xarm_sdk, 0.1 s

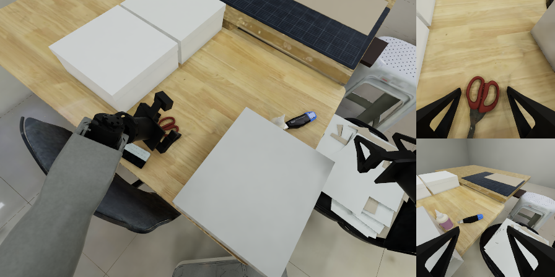R 444 -253 175, 93 0 -36, 1 -100 0, 89. L 583 220 15, 44 -55 -71, -78 -62 0, 89. Camera 277 169 578, 42 -10 -90, -8 -99 8
right.set_servo_cartesian([443.8, -253.3, 174.8, 179.6, -69.1, 0.7])
right.set_gripper_position(843)
left.set_servo_cartesian([582.6, 219.9, 14.6, 179.8, -44.5, -51.3])
left.set_gripper_position(842)

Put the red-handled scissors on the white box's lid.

right.set_servo_cartesian([443.8, -253.6, 174.8, 179.6, -69.1, 0.7])
left.set_servo_cartesian([584.3, 221.0, 9.2, 180.0, -44.6, -51.4])
left.set_gripper_position(459)
